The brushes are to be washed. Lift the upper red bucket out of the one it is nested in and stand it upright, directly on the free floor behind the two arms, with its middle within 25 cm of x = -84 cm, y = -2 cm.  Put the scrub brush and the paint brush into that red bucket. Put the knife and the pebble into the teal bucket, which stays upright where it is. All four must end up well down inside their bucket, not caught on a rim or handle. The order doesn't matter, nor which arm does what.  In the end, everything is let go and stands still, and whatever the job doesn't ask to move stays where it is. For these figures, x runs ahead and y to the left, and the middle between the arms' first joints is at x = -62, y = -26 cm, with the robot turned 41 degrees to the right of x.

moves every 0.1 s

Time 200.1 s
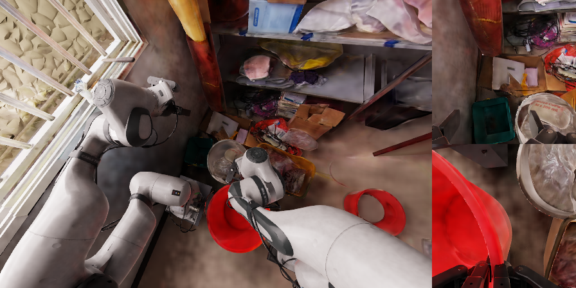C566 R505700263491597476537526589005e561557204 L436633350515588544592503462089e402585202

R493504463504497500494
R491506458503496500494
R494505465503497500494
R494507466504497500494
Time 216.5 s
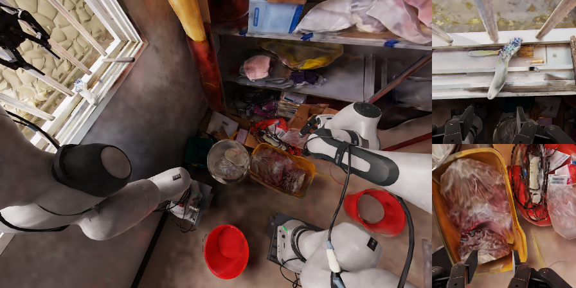C566 R587694311492600498571507570049e581559216 L367554342485599506540500592060e418557257

L501500498
L501500498
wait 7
L500502500
L500502500
hold
hold
hold
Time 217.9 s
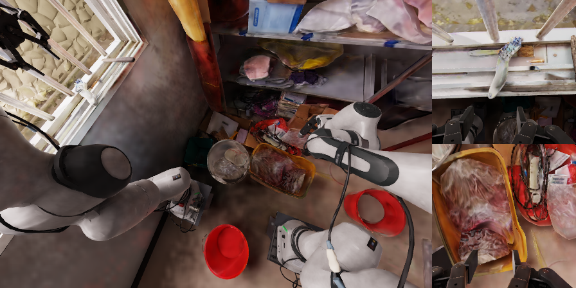C566 R587694311492600498571507570049e581559216 L367554342485599506540500592060e418557257

hold
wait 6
L494513504501503501500
L488527507502505502500
L487530507502506503500
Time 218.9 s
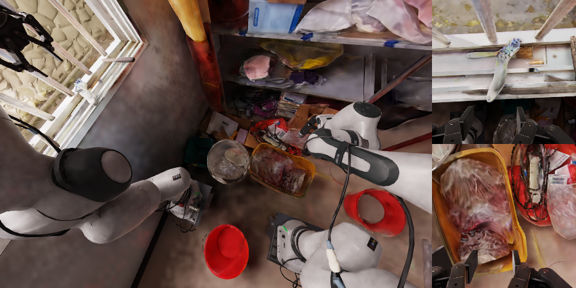C566 R587694311492600498571507570049e581559216 L366557343484598507542500591060e419557255

L484538506502507503500
L483541505502508503500
L482544505502509503500
L483547505502509503500
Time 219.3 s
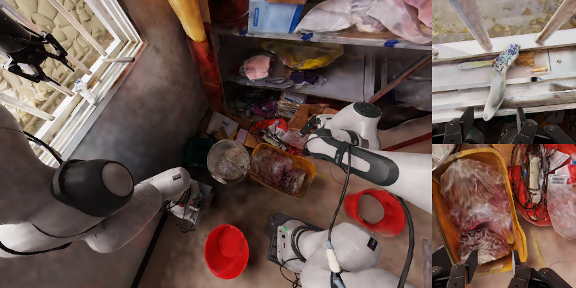C566 R587694311492600498571507570049e581559216 L360568346481598509547501588060e421558249

L484548506502509503500
L486545506502508502500
L489545505502506502500
L490545505502505501500
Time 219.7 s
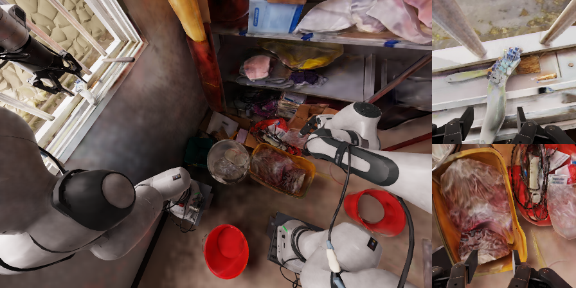C566 R587694311492600498571507570049e581559216 L355582348480597511552501585060e422559244

L494533503502503501500
L497523502502503500500
L498514501502502500500
L499506501502502500460
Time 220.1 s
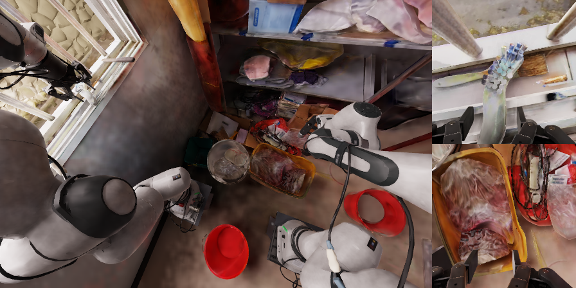C566 R587694311492600498571507570049e581559216 L354590348480597511553501585059e423560241

L499502502502502500460
L499499502502502500460
L499498502502502500460
L499498502502502500461
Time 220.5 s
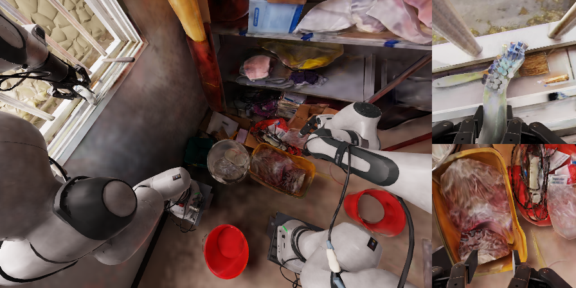C566 R587694311492600498571507570049e581559216 L354591348480597511553501585033e423560240

L499498503502501500467
L500498502502501500467
L500498502501501500467
hold
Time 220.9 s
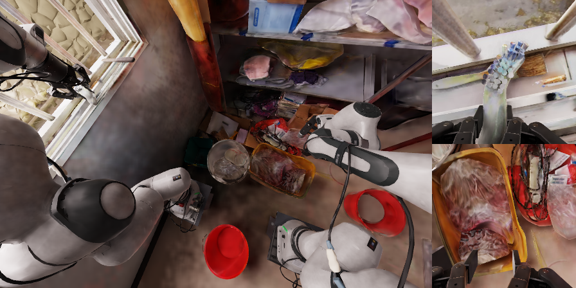C566 R587694311492600498571507570049e581559216 L354591349480597513554500584033e422560240

hold
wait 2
L502489499
L504478498
L517461493
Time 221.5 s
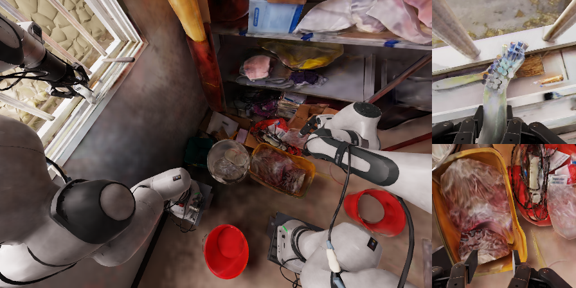C566 R587694311492600498571507570049e581559216 L354588349480597514555499584033e422560239

L531448488
L543441483
L550438482
L553439482
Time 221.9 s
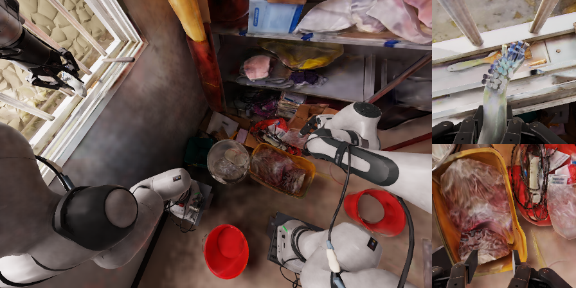C566 R587694311492600498571507570049e581559216 L365573344478597515556500583033e423561238

L553441484499497498490
L539459491499497498490
L525476497498497497490
L513491502498498496490
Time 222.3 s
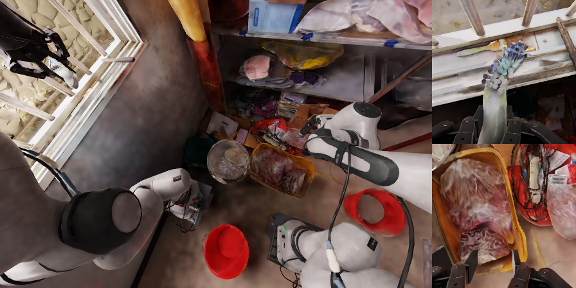C566 R587694311492600498571507570049e581559216 L374561339477596516556500583033e425561238

L507498504497498496490
L506499506498498496490
L507499505498498496490
L505498504499498497490
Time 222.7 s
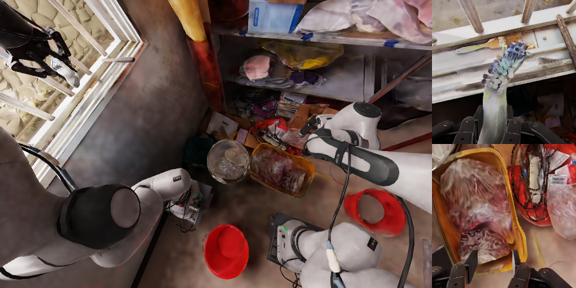C566 R587694311492600498571507570049e581559216 L376561340479597514555500583033e424560240

L504497502
L502497500
L501498499
hold
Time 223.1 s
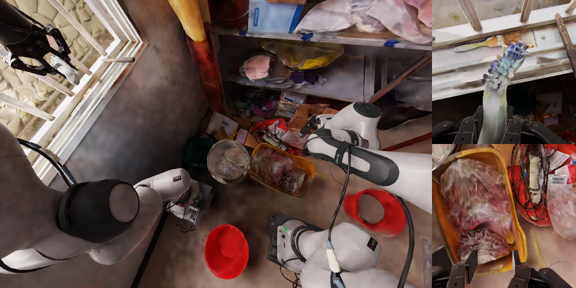C566 R587694311492600498571507570049e581559216 L376560341480597513555500584033e423560242

hold
hold
L499501499
L500502499
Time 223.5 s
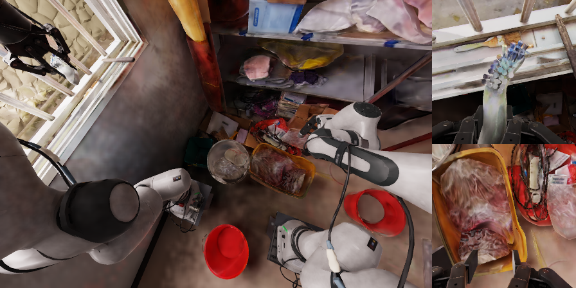C566 R587694311492600498571507570049e581559216 L376560341480597513554500584033e423560242

L500502499
hold
hold
hold
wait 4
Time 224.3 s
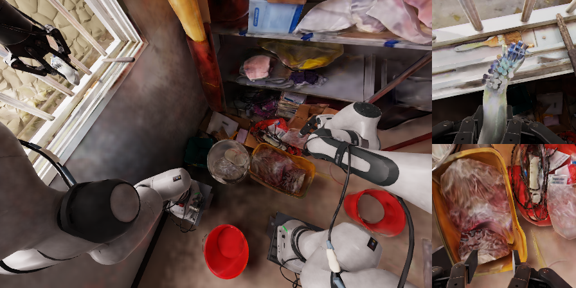C566 R587694311492600498571507570049e581559216 L376560340480597513554500584033e424560242

L502502502e500500499
L510508507499503500490e498500498
L523518514498505499490e495501496
L539529522497508498490e491501494
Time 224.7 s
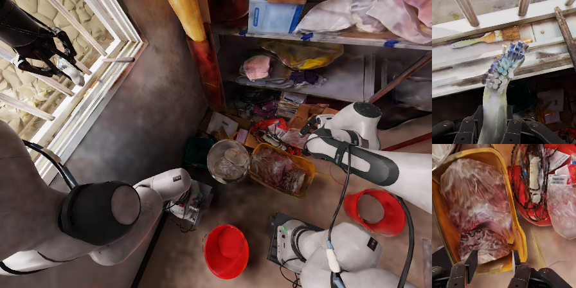C566 R587694311492600498571507570049e581559216 L380563341481598511557501582033e423560241

L556541528496510497490e487502491
L572553529495512497490e482502488
L586564524494514497490e478503486
L597573515493516498490e474504485
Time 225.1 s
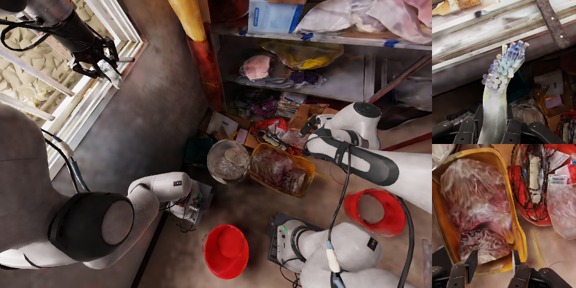C566 R587694311492600498571507570049e581559216 L402578349486599506567505574033e419560239

L605581501492517499490e470505484
L610587485491518500490e466506485
L577563483495513500490e473505488
L574566471495513501490e470506489
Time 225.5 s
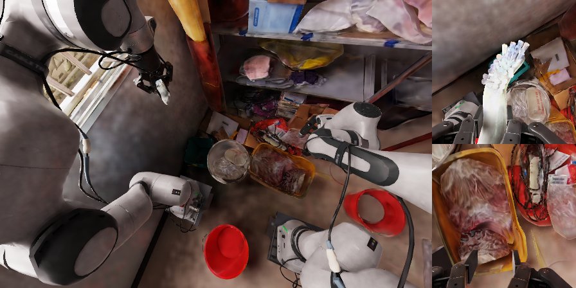C566 R587694311492600498571507570049e581559216 L432602347486599498578512561033e412561237

L574571457494515502490e467506491
L582584439493517503490e460507495
L561564451496513503490e467506497
L553568441496514505490e465506501
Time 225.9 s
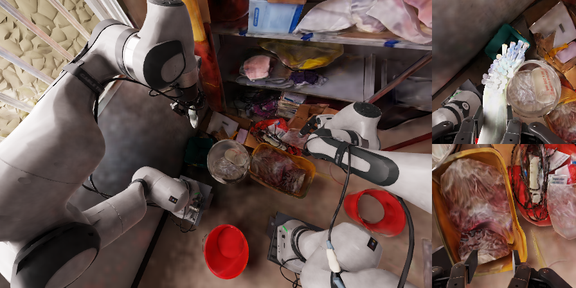C566 R587694311492600498571507570049e581559216 L454624331481598492586521547033e404562237

L544570432497515505490e464507504
L540579418496516507490e459508508
L530583409497517508490e458508513
L516580410499517509490e459508516
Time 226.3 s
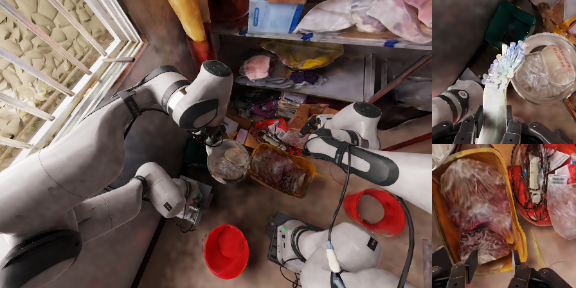C566 R587694311492600498571507570049e581559216 L466647307471595489590531531033e395563240

L502573418500516508490e461508518
L491563429502514507490e465508519
L485553441502513506490e468508519
L484542453503511504490e473508517
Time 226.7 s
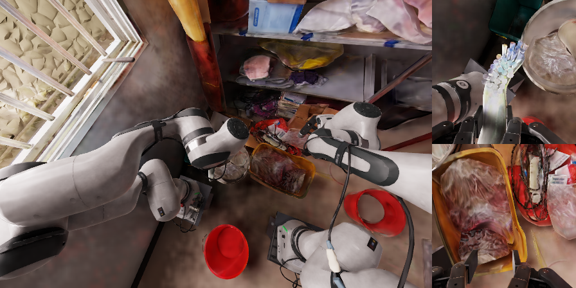C566 R587694311492600498571507570049e581559216 L463668285459591492589541518033e388564246

L486531466503509502490e477507514
L491519478503506500490e482506510
L497508488502504499490e486505506
L502501494502503498490
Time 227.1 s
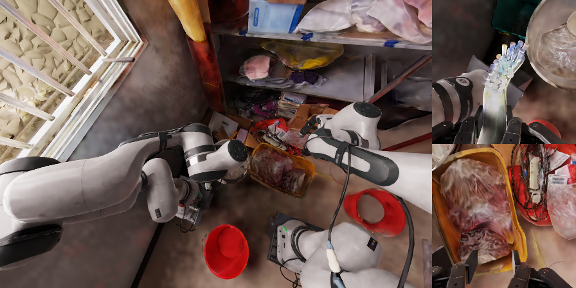C566 R587694311492600498571507570049e581559216 L458675279456590495589544514033e384565248

L505497497502502498490
L506497498502502497490
L506497498502502498490
L506497498502502498490
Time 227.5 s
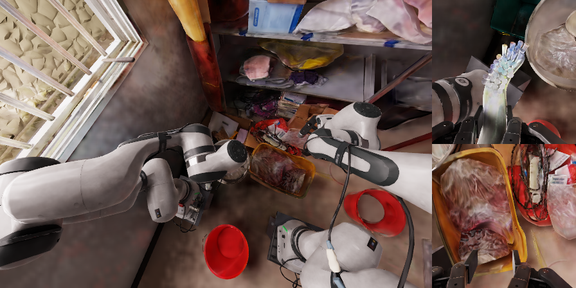C566 R587694311492600498571507570049e581559216 L459675279457590496589543514033e383565248

L504497498
L503498499
L502498501
L500499502
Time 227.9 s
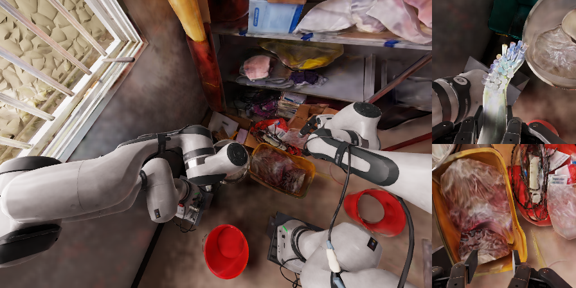C566 R587694311492600498571507570049e581559216 L460674278458591498590542513033e382566249

L500500502
L500500502
L499500502
L499500502
L499500502
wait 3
L502501500e503498502
L510504496500501499490e508495508
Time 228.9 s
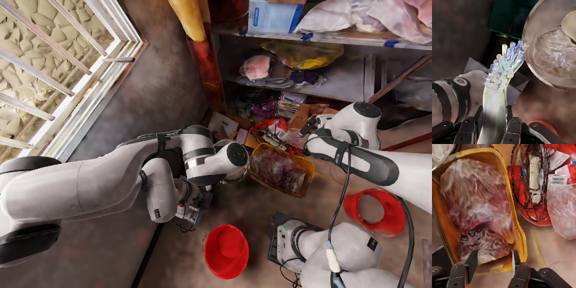C566 R587694311492600498571507570049e581559216 L460674278458591498590542513033e382566249

L521508491501502498490e517490515
L534514482502503498490e528485525
L545521472502504497490e543480532
L555527460502505497490e560476536
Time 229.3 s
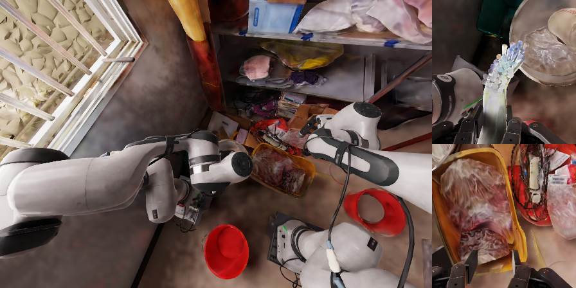C566 R587694311492600498571507570049e581559216 L469678274463593503593536511033e387563254

L562534447502506497490e577476533
L565542433503506497490e592478526
L563551419503505497490e605483513
L557560406503505497490e613491497
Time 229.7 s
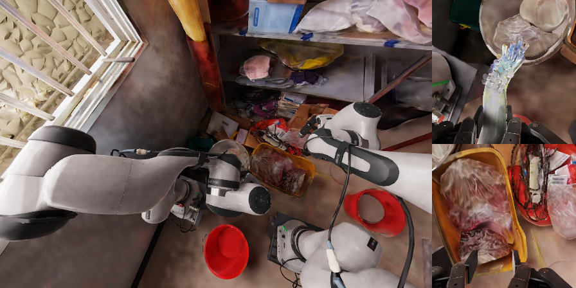C566 R587694311492600498571507570049e581559216 L486689255472596509596527506033e406558261

L547569396503504496490e616501478
L534578388503504496490e613512458
L520560419e584513462
L509565415501501498490e576522449
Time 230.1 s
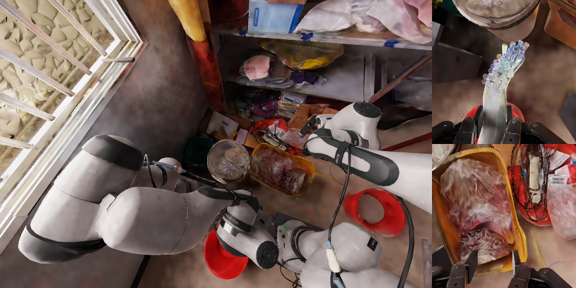C566 R587694311492600498571507570049e581559216 L495708226479597514598521501033e432559253

L499571411501501496490e565530437
L488581399501502493490e556540419
L485566422501502495490e541534432
L476572426502502495490e531542424
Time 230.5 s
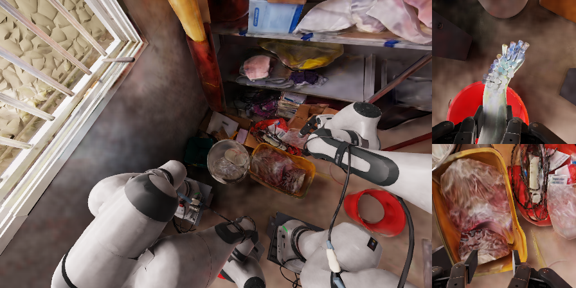C566 R587694311492600498571507570049e581559216 L490727200487598514599514496033e445567235

L472574434501501494490e520548422
L464579434500502492490e508555416
L454582437500502492490e496560415
L451580447500502492490e487562419
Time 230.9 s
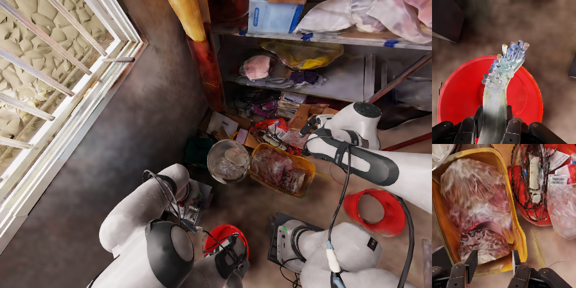C566 R587694311492600498571507570049e581559216 L477747180495599514600506492033e447580215

L455573459499502493490e480559430
L465562471499502493490e479553444
L476548481499501494490e481543459
L488533489500500496490e487530473
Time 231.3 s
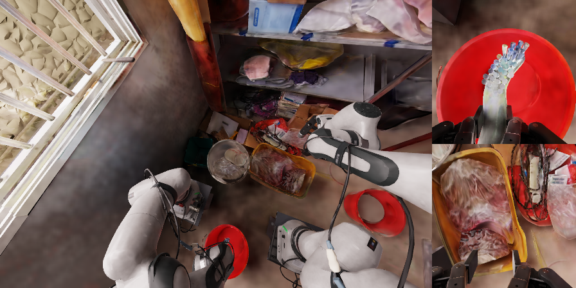C566 R587694311492600498571507570049e581559216 L463763171502599512599500489033e441593198

L499519494e493518485
L505510498
L507504500
L506503501
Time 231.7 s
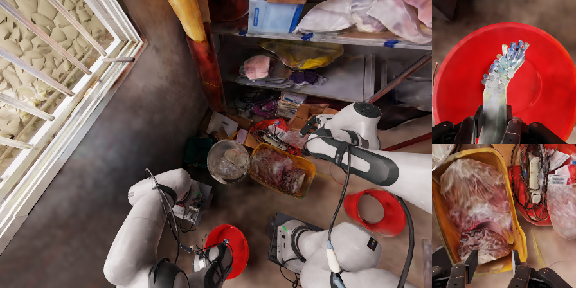C566 R587694311492600498571507570049e581559216 L463766170503599512599498488033e440596196

L503503501
L502503501
L502503501
L501503501
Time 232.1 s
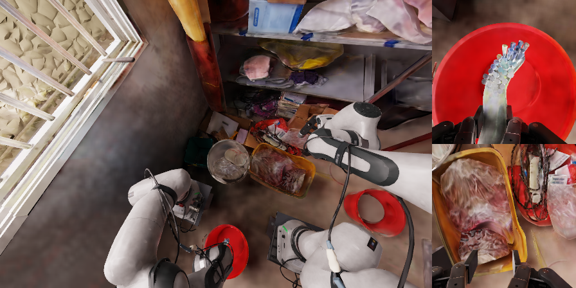C566 R587694311492600498571507570049e581559216 L463766170503599512599498489033e440597196

L500503501
L500502501
hold
hold
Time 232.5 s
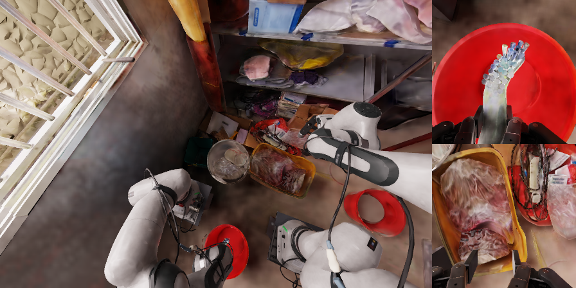C566 R587694311492600498571507570049e581559216 L463767170503599513599498490033e440597195

hold
hold
L500514500
L500529500
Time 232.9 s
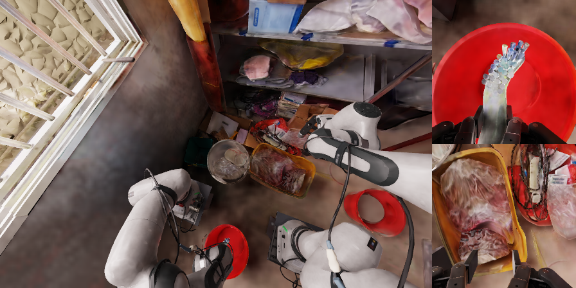C566 R587694311492600498571507570049e581559216 L464768170503599513599498490033e440599194

L500533500
L500543499
L500548497e504546480
L499551496e503549481
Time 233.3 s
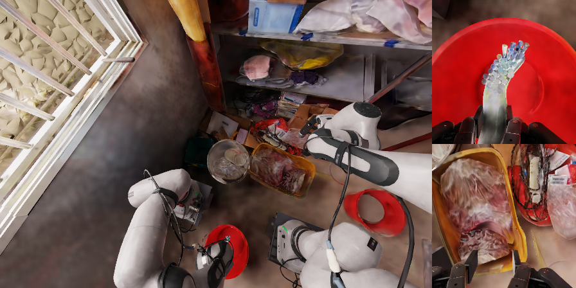C566 R587694311492600498571507570049e581559216 L464778171504599514599498490033e441608190

L498554495
L497556494
L498555494
L500555494
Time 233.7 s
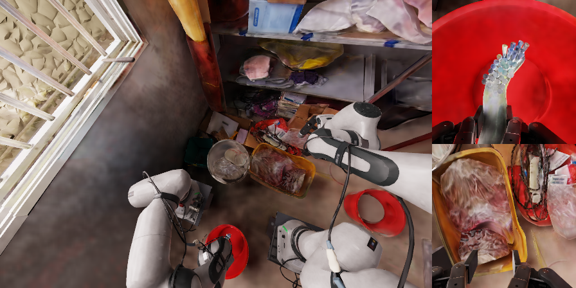C566 R587694311492600498571507570049e581559216 L464793172504599514599498489033e441622186

L500555494
L499554493
L498555493
L498556493497499501490
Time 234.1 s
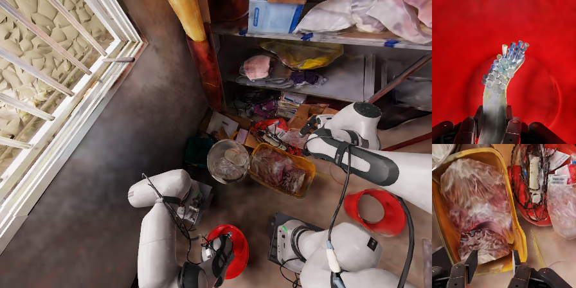C566 R587694311492600498571507570049e581559216 L465807172505599515599497488033e442636184

L498555493497498501490
L498556493497498501490
L498557493497498501490
L498556493497497501490
